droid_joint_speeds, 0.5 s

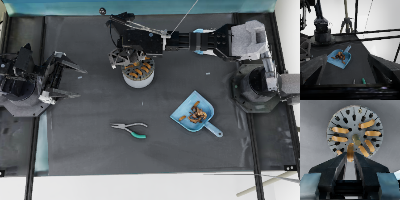R joints -4 31 -28 -9 87 68, 69 32 169, 17 -1 -98, 31 -95 7, 9. L joints -12 -55 70 2 -13 -2, -61 186 296, -21 -98 -3, -98 21 1, 67. Camera -319 -11 993, 28 -2 -96, -2 -100 1

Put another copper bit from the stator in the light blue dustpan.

[0.35, -0.66, 1.14, 0.17, -0.44, -0.83, 1.00, 0.00, 0.00, 0.00, 0.00, 0.00, 0.00, 0.01]
